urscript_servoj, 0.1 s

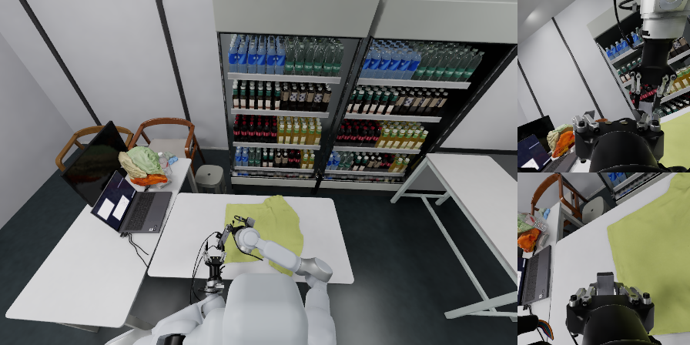R joints -9 73 -29 105 125 -4 76, 530 131 178, 50 44 -74, -11 -82 -56, 34. L joints 64 -39 24 -124 -7 9 -71, 438 192 219, 99 12 12, 16 -89 -43, 76. Camera -56 -5 1272, 68 -3 -73, -1 -100 3
servoj([-0.1536, 1.2758, -0.5079, 1.8287, 2.1879, -0.0745, 1.3283]) # right
rq_move(155) # right
servoj([1.1094, -0.6800, 0.4232, -2.1672, -0.1243, 0.1632, -1.2454]) # left
rq_move(31) # left

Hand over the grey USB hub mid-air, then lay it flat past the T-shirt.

servoj([-0.1545, 1.2748, -0.5073, 1.8297, 2.1909, -0.0753, 1.3296]) # right
rq_move(255) # right
servoj([1.2014, -0.6531, 0.2996, -2.1797, -0.1178, 0.0512, -1.2671]) # left
rq_move(22) # left
